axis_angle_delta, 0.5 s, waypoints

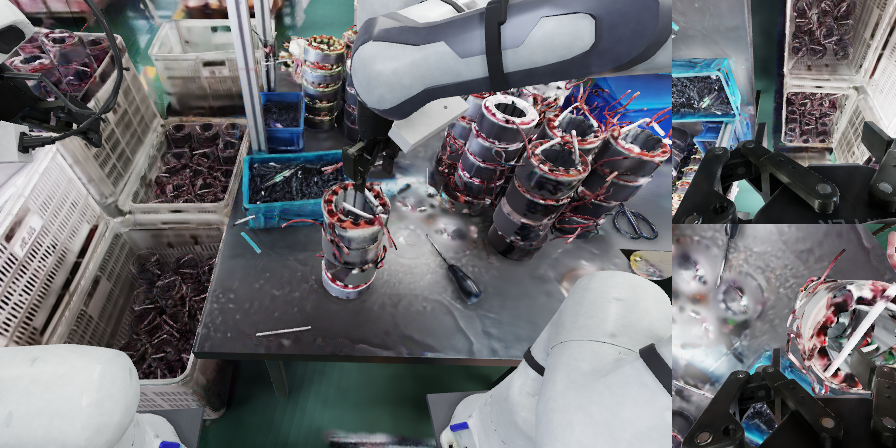R 374 -114 281, 1 -4 -100, -64 77 -3, 68. L 349 356 383, 45 -3 -89, -1 100 -4, 88. Camera -105 -1 719, 65 -6 -76, -6 -100 3

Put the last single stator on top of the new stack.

right position: -0.8 -0.2 7.5; rotation: 0.97 0.16 -0.18 2.3; gripper: 8.8
